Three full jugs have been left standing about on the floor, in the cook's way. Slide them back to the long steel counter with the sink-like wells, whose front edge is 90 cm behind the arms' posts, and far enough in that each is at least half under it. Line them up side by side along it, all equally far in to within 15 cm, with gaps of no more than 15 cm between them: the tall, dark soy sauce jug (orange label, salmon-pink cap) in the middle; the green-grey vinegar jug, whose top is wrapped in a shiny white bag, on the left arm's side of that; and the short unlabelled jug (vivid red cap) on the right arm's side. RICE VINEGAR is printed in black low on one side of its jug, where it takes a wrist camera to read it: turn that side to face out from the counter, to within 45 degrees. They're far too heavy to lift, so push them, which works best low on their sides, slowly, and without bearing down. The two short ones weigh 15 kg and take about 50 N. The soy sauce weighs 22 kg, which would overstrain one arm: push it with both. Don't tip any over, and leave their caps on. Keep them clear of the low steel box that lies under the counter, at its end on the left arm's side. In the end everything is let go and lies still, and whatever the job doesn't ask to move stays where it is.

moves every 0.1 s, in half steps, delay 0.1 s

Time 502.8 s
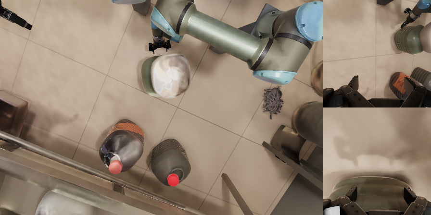C604 R515866263511587452599496515087 L370727283529589466582458461087

R496508520521480469500
R492502521522478470500
R486492522521474473500
R481486522520470476500
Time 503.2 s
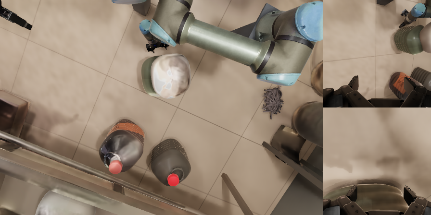C604 R515867266535588468592472526087 L370727283529589466582458461087

R469480523517466479500
R463476521516466482500
R454468521513464485500
R449464519509462487500
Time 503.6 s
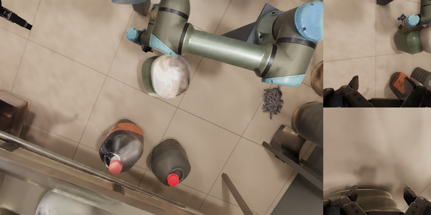C604 R510863270552585487580458542087 L370727283529589466582458461087

R442460517506458489500
R439460515504458489500
R438458508501458493500
R434456505499458494500
